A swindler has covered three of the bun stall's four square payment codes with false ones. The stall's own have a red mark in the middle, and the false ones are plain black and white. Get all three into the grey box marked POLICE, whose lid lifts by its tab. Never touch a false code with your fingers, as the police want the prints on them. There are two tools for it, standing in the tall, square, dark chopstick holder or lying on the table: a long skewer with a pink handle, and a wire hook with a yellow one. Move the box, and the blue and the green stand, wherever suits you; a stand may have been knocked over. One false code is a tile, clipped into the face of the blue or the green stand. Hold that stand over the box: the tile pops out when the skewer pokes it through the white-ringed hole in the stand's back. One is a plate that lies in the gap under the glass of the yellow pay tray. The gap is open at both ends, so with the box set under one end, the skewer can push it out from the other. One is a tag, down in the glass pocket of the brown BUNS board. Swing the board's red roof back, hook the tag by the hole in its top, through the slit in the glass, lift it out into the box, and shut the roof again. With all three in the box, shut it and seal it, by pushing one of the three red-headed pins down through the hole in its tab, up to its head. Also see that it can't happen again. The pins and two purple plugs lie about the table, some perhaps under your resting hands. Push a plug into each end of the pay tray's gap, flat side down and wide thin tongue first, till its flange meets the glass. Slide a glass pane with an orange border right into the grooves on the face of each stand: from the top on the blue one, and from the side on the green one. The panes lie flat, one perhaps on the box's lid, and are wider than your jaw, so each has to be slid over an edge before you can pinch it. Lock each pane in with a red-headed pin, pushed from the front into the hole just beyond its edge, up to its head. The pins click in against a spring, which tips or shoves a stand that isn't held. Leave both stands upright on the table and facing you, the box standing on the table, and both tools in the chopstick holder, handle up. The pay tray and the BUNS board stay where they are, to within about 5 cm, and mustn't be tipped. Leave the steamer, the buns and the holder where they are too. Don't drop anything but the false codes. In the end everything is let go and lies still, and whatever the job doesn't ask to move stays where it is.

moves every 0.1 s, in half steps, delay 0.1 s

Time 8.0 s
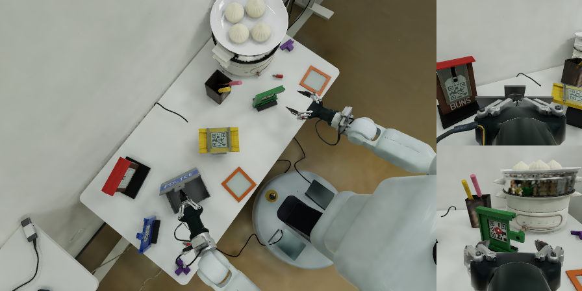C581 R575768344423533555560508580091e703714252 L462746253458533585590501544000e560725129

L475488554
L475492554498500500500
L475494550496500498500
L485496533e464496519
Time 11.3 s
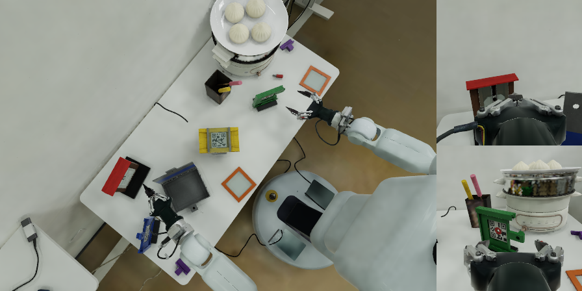C581 R575768344423533555560508580091e703714252 L428743253432521571573504569000e547728142

L458510498504492500500
L476508496
L480508498500496500500
L478508500500494500500
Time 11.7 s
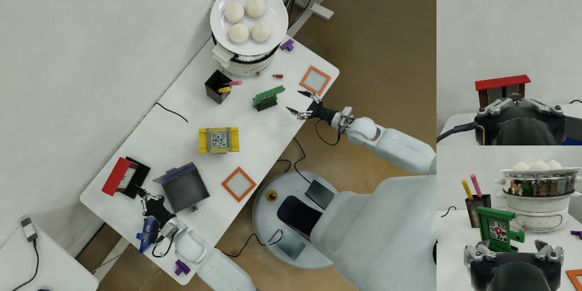C581 R575768344423533555560508580091e703714252 L422744253430519568570503571000e545728146

L478506500
L484506500502498500500
L484504498502496500500
L486508501
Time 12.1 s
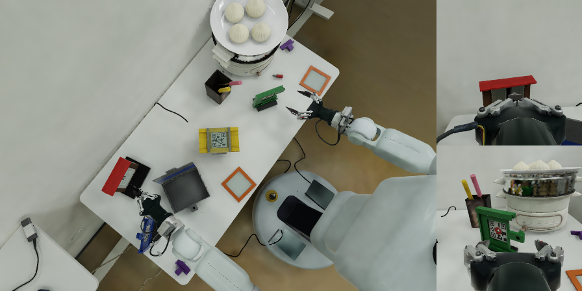C581 R575768344423533555560508580091e703714252 L418745253428519567568502573000e544729149

L484504500502498498500
L486504499
L492502499
L496502500
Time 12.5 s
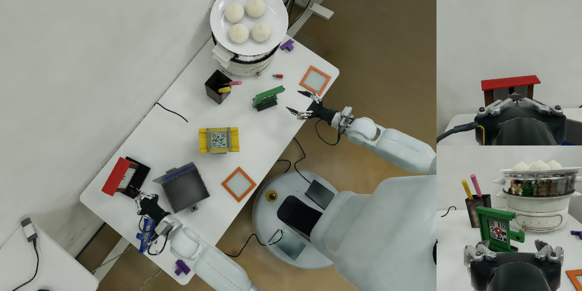C581 R575768344423533555560508580091e703714252 L416746253427519566567501574000e543729151

hold
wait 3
L489502507
L481504514500498500500
L476506522
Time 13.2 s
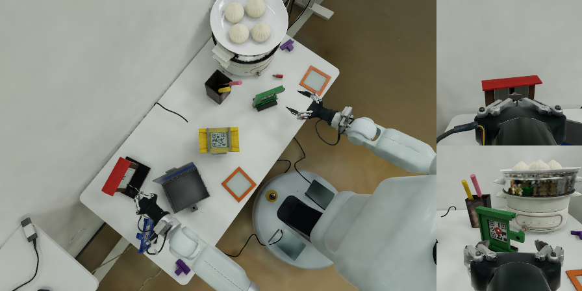C581 R575768344423533555560508580091e703714252 L414746254427518566567501574000e542729152

L473508526
L478502520496500498500
L483494514494500495500
L487478509494500495500
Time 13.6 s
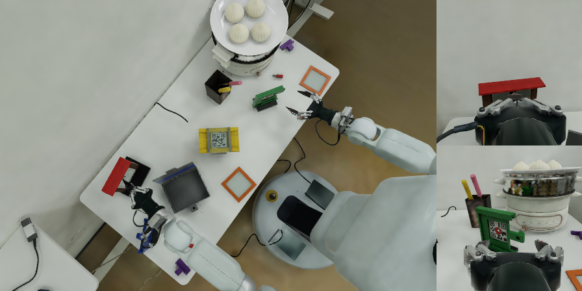C581 R575768344423533555560508580091e703714252 L410747258427520565567501575000e538728157

L489468505493498493500
L485456507493500493500
L481450512494500495500
L475456512494500495500
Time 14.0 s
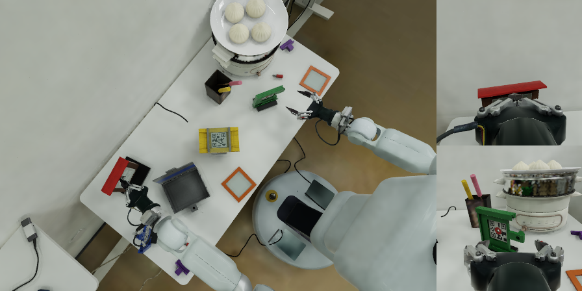C581 R575768344423533555560508580091e703714252 L407742260428528563566501575000e533725159

L474464516495500493500
L466472515495500493500
L462478516494500495500
L477490510
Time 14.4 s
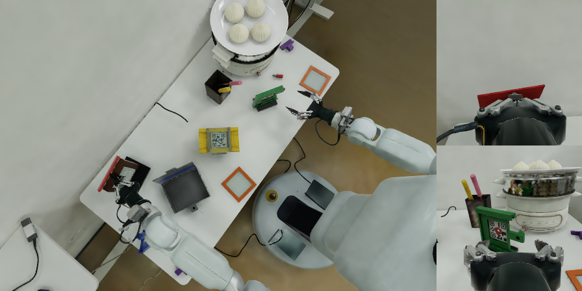C581 R575768344423533555560508580091e703714252 L402736263429534562566501575000e527722163

L492496503
L511500489
L520492482
L518490482e503498464
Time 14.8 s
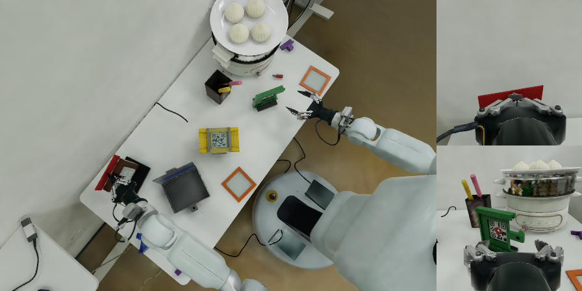C581 R575768344423533555560508580091e703714252 L401734263430535562566501575000e525720164

L515490485e499494466
L515494487
L515496491
L513496489
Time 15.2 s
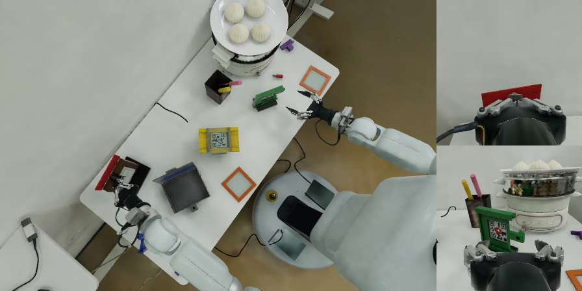C581 R575768344423533555560508580091e703714252 L404733260430535562566501575000e526720158

L511494489
L511494489e497490472
L509494489e493486467
L507498493
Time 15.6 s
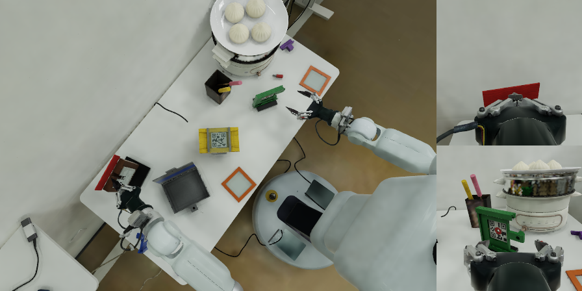C581 R575768344423533555560508580091e703714252 L406731257429535561566501575000e526720155

L506502501
hold
hold
hold
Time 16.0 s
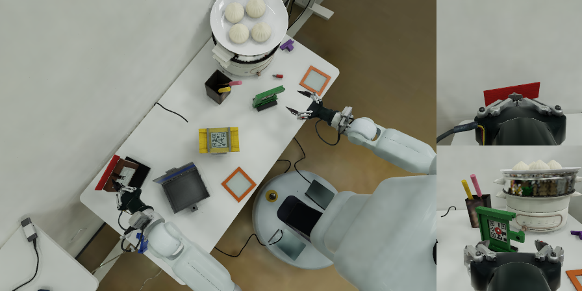C581 R575768344423533555560508580091e703714252 L407731258430535562566501575000e526719153

L515500511498502500536
L530500521498504500536
L549500537496506500527
L558502542494508501509e501498490
L562498548494508501500e495494487
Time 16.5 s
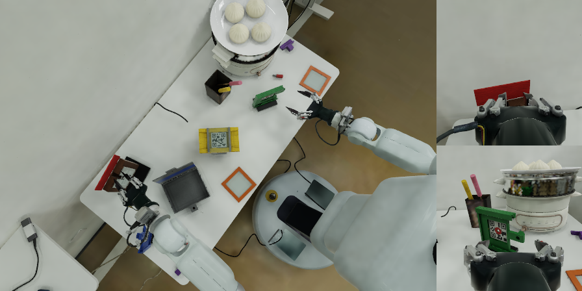C581 R575768344423533555560508580091e703714252 L415731264432537563569503573035e527720153

L558498544494508501500
L562496548494510501500
L560498544494508501500
L562500546496508502500e492494497
